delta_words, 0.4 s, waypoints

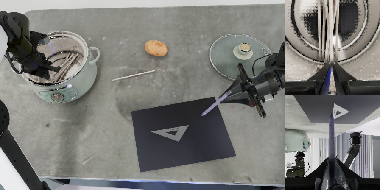R 192 582 309, -89 42 -15, 16 -1 -99, 9. L -364 612 430, 4 100 6, 94 -1 -35, 3. Camera 720, -6 87 49, 100 7 0

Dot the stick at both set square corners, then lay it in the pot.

R right 1 tipaway 0 close 9 L left 1 down 13 near 1 tipnear 3 tipleft 1 close 3
